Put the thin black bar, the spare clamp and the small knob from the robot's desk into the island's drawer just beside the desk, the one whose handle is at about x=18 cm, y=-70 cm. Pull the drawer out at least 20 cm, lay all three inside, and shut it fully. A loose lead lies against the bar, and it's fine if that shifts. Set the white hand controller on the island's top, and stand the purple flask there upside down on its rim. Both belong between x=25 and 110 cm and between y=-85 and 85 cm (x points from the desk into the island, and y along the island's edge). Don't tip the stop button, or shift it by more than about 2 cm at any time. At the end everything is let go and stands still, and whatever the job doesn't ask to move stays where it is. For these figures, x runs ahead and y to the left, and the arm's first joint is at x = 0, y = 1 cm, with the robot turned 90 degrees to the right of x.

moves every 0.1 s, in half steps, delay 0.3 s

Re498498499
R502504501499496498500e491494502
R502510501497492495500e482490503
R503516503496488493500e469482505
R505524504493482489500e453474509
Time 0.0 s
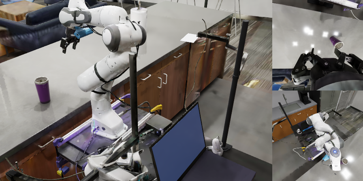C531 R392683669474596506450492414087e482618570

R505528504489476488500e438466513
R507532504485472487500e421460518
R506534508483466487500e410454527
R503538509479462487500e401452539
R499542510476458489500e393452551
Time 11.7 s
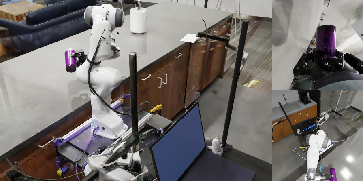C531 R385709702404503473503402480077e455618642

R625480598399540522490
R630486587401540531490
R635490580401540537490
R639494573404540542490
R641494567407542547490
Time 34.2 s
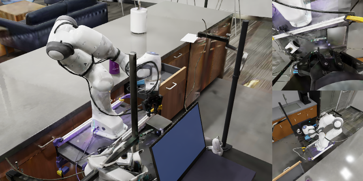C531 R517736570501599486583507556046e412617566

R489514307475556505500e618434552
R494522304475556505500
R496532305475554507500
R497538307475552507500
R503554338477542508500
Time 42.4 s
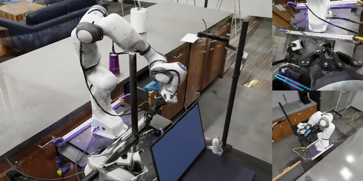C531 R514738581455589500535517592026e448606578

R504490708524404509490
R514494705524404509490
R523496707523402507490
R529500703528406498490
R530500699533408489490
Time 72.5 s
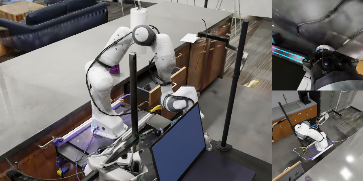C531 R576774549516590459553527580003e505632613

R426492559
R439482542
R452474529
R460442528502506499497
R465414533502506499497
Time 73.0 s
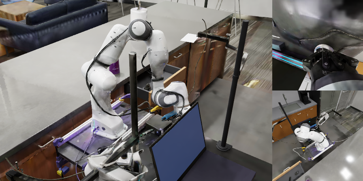C531 R566774561516590458552528581003e498629623

R460382551504504501497
R450364569508500507500
R460374565514480523500
R467394555520464537500e376400371
R483426528525450549500e425426346
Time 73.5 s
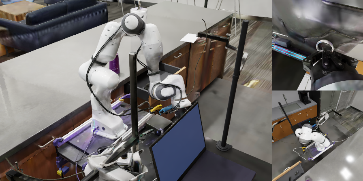C531 R565759564518587455552530580000e487622624

R502440507526442554500
R519444493525438556500
R530442490524436553500
R534442489522436552500
R536446490517434553500
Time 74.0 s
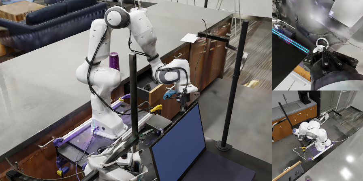C531 R564744569505594466517533593000e473610613

R533460489516434553500
R533472481511436553500
R528490475506442550500
R525500474503448545500
R520508477499460537500
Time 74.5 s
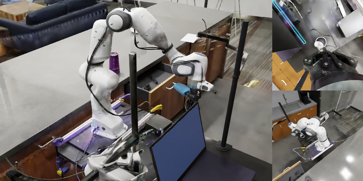C531 R571734567488597479468517593000e478611607

R516508480499470531500
R511504484498484520500
R505500489498494514500
R500496492498500508500
R497494495496502505500
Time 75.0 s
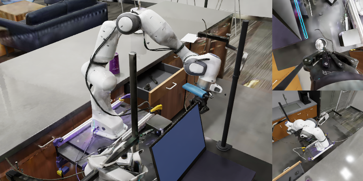C531 R575735564475594476441505581000e488617611

R497494495496504505500
R495494494496504505500
R497496495497504503500
R499498496
R499500496
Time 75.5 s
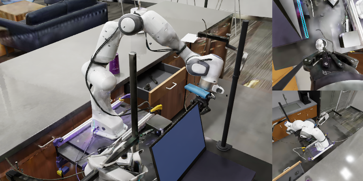C531 R575734564473593476440503580000e490618611

hold
hold
hold
hold
hold
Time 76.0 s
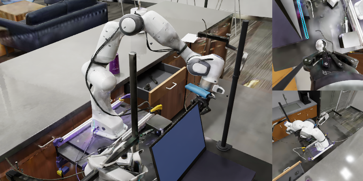C531 R575734563472593475441503580000e490619612

hold
hold
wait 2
R501514498498492501540
R504530495496484501540
R503548489494480500540
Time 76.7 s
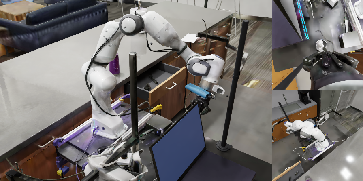C531 R575734563472593475441504581000e491619612

R505562483492476500540
R496578478492476500540
R491586474494478500538
R485586473496484499529
R484584470499488498520
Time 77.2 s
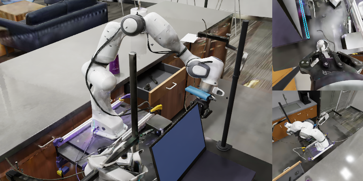C531 R575740561473592470437506577039e493621614

R485574473502490499510
R488566478505492497500
R492554485505492497500
R494544492506494495500
R498532499506494495500
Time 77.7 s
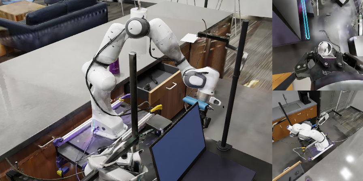C531 R572753556473590466433508574068e498626616

R499524504507494496500
R500518506507494496500
R500514506507494496500
R501514504507494496500
R501514504507494496500
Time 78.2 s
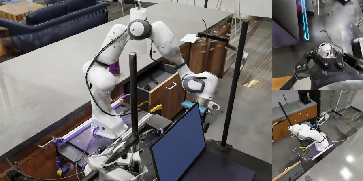C531 R571757555474590465433509574067e500628616

R499512504507496498500
R497506503
R498500506
R498498506
R498496506
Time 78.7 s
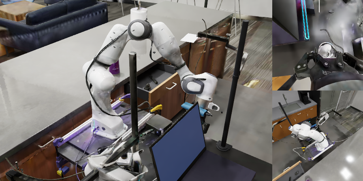C531 R572759555475591467431508572067e500628615

R498496506
R499494504
R498496501
R498496501
hold
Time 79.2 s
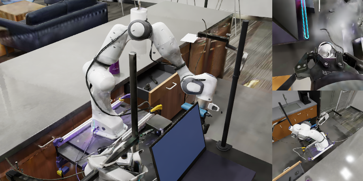C531 R572759555476591467431507572067e500627615

hold
hold
R499500498498500501460
R501500498498500501460
R501500498498500501460
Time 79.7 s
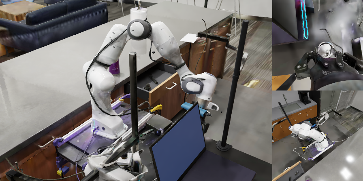C531 R571758555476592468431507572067e499627615

R501500498498500501460
R501500498498500501460
R501500498498500501462
R501500498498500501462
R501500498498500501462
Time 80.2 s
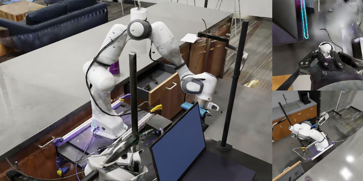C531 R571758555476592468431507572037e499627615

hold
hold
hold
hold
hold
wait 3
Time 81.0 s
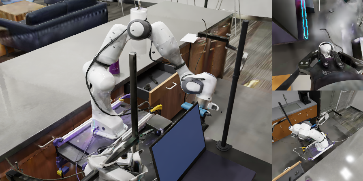C531 R571758556476591468431507572037e499627615

R507478506
R512458516
R521412534501498498490
R528374552
R503352589509494492490
R473346617516490490490
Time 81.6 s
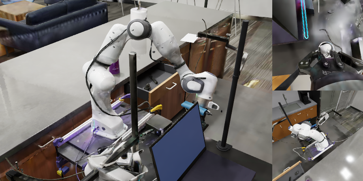C531 R572755557474590466431508572037e497625615

R430368642523484486490
R394392658527480485490
R366422669532478484490
R353440675536476486490
R350456680540474485490
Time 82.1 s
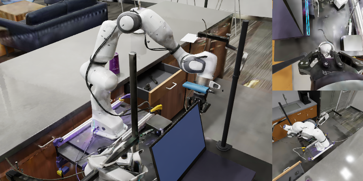C531 R572731574480591464426511567037e481615610

R353464684540472485490
R355472684540472485490
R357480683538472486490
R359486679535472488490
R364490676533472489490
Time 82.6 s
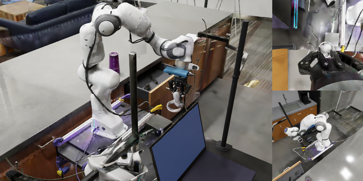C531 R550723604491596474418507557037e456605588

R368492675530472490490e440522428
R372494677530474492490e457516449
R370494676529474494490
R369494672526476497490
R361494663521476500490
